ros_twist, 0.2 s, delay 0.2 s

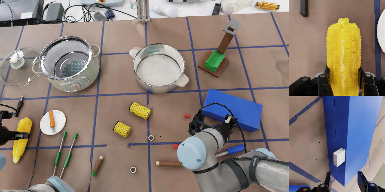R 354 -322 88, 38 -68 -63, 65 -28 71, 45. L 360 546 23, 21 -1 -98, -2 -100 0, 40. Camera 174 -15 800, 41 3 -91, -2 -100 -5

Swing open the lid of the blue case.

right_twist: {linear: {x: 0.048, y: -0.021, z: -0.048}, angular: {x: 0.00, y: 0.00, z: 0.00}}
right_gripper: {position: 0.044}
left_twist: {linear: {x: 0.007, y: -0.003, z: 0.159}, angular: {x: -0.01, y: 0.01, z: 0.01}}
left_gripper: {position: 0.000}
